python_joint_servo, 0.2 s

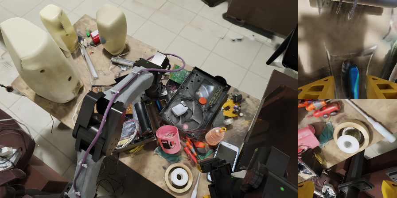R joints -7 85 75 -83 -22 39, 242 -128 168, -1 37 -93, -73 -63 -25, 71. L joints 0 131 104 -57 6 -44, 464 142 21, 11 -11 -99, 69 -71 15, 31. Camera 150 0 757, 37 20 -90, 48 -88 0
right.servo_j([-0.125, 1.481, 1.301, -1.444, -0.376, 0.689])
right.gripper.move(0.071)
left.servo_j([0.005, 2.285, 1.811, -0.987, 0.107, -0.771])
left.gripper.move(0.031)

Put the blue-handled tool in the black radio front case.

right.gripper.move(0.072)
left.servo_j([0.005, 2.302, 1.829, -0.995, 0.090, -0.769])
left.gripper.move(0.032)
